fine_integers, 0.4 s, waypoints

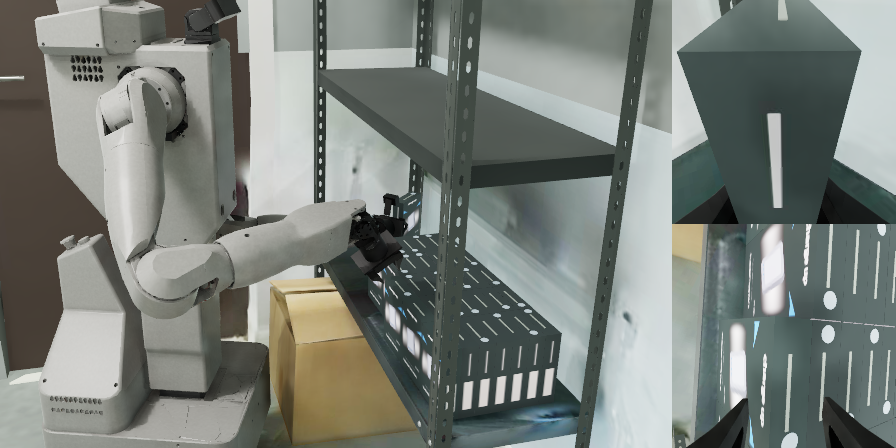R 544 -127 201, 32 53 -79, 77 34 54, 44. L 553 489 93, 44 88 -20, 89 -45 -1, 37. Camera 599 -1686 889, -11 93 -34, 99 11 0
54373,-12663,20107,14899,25619,10206,4356,55341,48866,9268,-17304,-10513,-13930,3666

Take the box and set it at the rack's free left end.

54841,-13252,19635,15097,25366,10284,4373,57485,49306,7713,-17182,-10753,-13836,2166
